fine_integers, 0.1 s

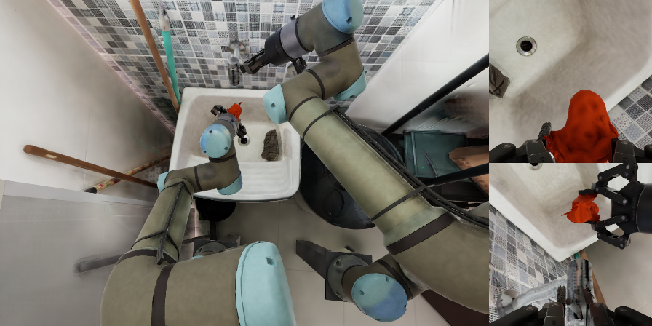R 602 159 310, 12 66 -74, -82 48 30, 18. L 529 212 117, 60 1 -80, 51 77 38, 54. Camera 176 102 909, 22 6 -97, 8 -100 -4
60182,15856,31018,-11628,23151,7956,1849,52851,21157,11712,8573,23786,2909,5365

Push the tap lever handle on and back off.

59226,16331,31579,-10064,23938,6946,1828,52849,21155,11708,8595,23777,2913,1403
